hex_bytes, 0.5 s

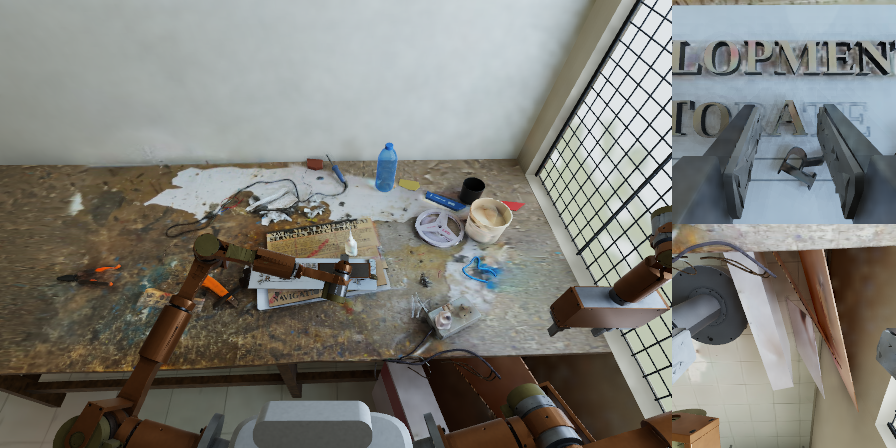R 492 720 281, -2 100 -1, 100 2 -1, 84. L 12 1008 599, 3 88 47, 100 -2 -2, 24. Camera 1053, -1 78 63, 100 2 0

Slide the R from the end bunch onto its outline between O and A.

8008008008008008000117C880D7C774571A9AFB7D
